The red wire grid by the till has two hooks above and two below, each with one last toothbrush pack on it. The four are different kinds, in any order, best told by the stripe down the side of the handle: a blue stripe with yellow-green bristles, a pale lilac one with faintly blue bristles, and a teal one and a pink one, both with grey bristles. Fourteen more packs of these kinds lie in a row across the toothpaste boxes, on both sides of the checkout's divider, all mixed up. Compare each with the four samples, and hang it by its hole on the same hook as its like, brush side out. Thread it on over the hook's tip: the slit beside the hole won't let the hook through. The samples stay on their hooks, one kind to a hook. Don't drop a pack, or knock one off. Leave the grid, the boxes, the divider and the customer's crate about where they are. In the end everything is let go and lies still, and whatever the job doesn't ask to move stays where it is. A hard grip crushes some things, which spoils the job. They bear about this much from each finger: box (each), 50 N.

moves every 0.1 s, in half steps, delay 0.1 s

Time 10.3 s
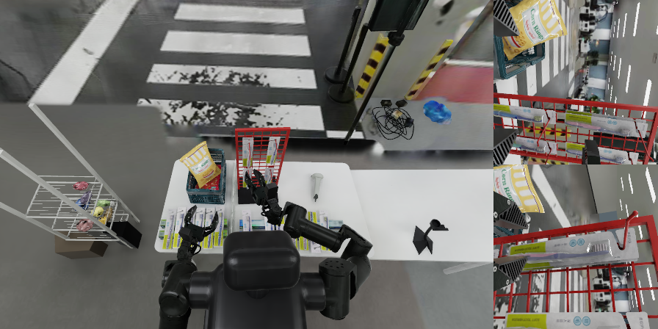C557 R508765406457517589590516541036e612753308 L458787376532502595595494468106e439766229

R515576421443470487500e548452495
R510580426443474481500e519464513
R514584435443478479500
R511592441445484475500
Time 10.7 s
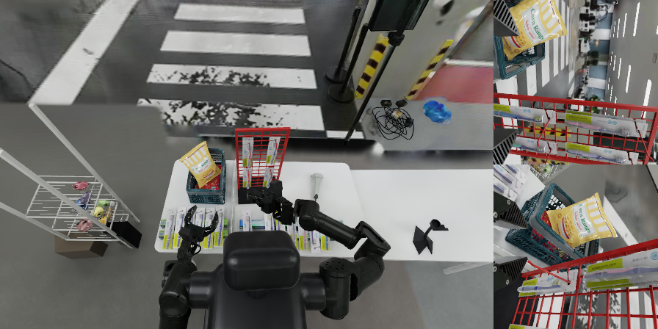C557 R510783387444556561582528550036e620744308 L458787376532502595595494468106e439766229

R509596444446488471500
R501606440446494469500
R503610448448500465500
R495618446454510461500
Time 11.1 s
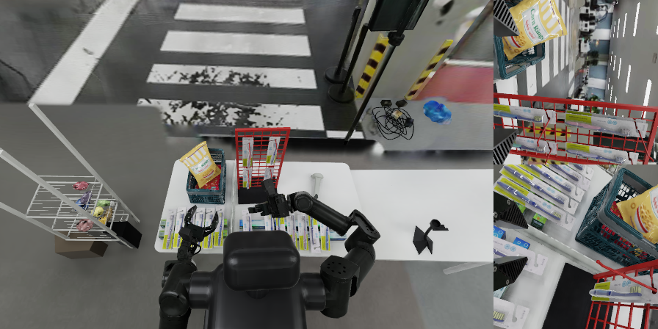C557 R512804374456585528585530543036e611743318 L458787376532502595595494468106e439766229

R493622450458520458500e400542534
R485616449470530460500e403552512
R482610457482540461500
R484578463492530471500
